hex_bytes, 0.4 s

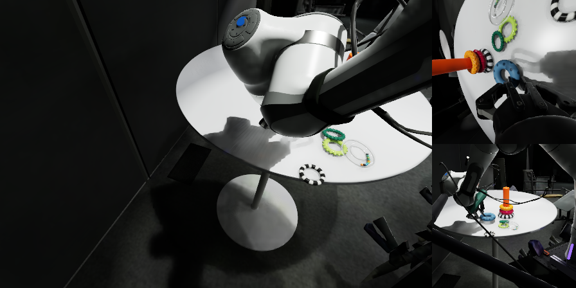R 205 385 461, 49 79 36, -65 61 -45, 28. Camera 423, 0 73 68, 100 -1 0

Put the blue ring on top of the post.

7F656856285E86A875E16
